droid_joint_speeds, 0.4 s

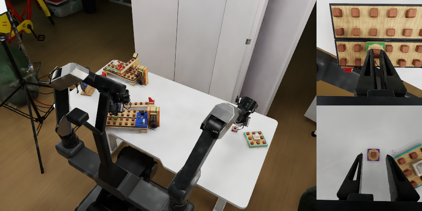R joints -13 127 -85 12 13 -17, 500 -406 94, 64 10 -76, 15 -99 0, 36. L joints -50 103 -62 46 18 -78, 206 165 97, 30 16 -94, 48 -88 0, 12. Camera -457 -517 1042, 61 38 -69, 53 -85 0

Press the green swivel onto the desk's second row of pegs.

[0.00, 0.03, 0.09, -0.12, 0.00, 0.00, 0.60, 0.00, 0.00, 0.00, 0.00, 0.00, -0.01, 1.00]
